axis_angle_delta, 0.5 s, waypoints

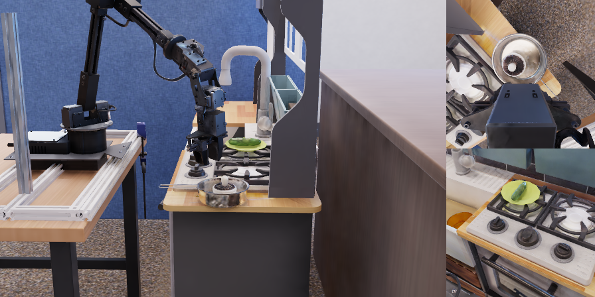R 283 -189 71, 5 12 -99, -64 -76 -12, 27. Camera 356 -1146 342, -5 96 -26, 100 5 0

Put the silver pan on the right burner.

position: 1.4 -5.9 -1.5; rotation: 0.10 -0.12 0.99 26.4; gripper: 2.8
